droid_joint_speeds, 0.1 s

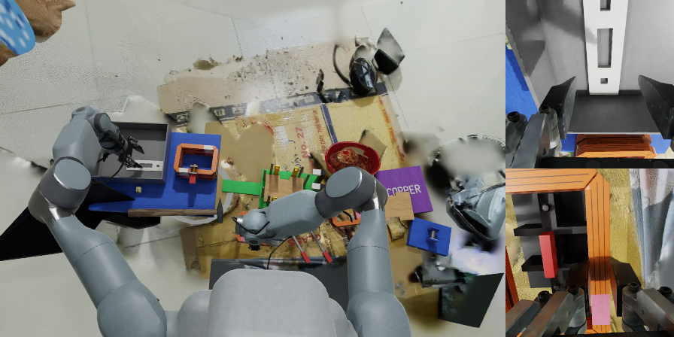R joints 10 88 -107 86 -91 42 -15, 286 13 79, 0 -1 -100, -100 8 0, 16. L joints -22 -48 114 -41 128 21 -55, 532 436 207, 0 -28 -96, 100 2 -1, 53. Camera 71 31 1518, 33 1 -95, 6 -100 1

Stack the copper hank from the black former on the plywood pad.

[0.23, -0.13, 0.12, 0.37, 0.19, 0.16, -0.16, 1.00, 0.00, 0.00, 0.00, 0.00, 0.00, 0.00, 0.00, 0.47]
